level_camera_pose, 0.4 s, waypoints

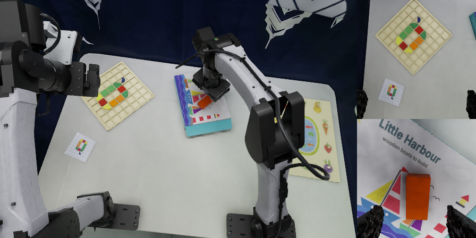R 113 697 411, 5 99 9, 67 3 -74, 60. L -229 470 306, 3 88 48, 100 1 -8, 94. Camera 793, 1 91 41, 100 -1 0
R528674353505599509567503426060 L443618327503588548600501492094

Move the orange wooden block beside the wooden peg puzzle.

R527679352506600506566500425060
